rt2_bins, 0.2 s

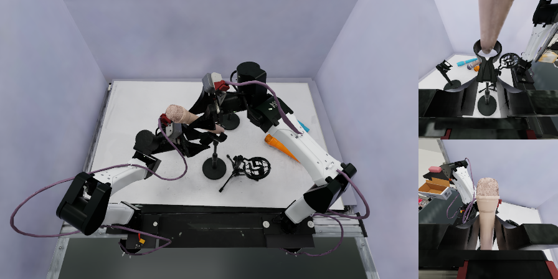R 221 63 431, -21 97 -10, 97 22 9, 34. L 241 21 272, 14 -97 18, -99 -14 2, 39. Camera -156 9 966, 50 0 -87, 0 -100 0

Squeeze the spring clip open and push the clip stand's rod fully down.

0 126 137 148 129 127 128 255 128 128 125 129 130 128 255
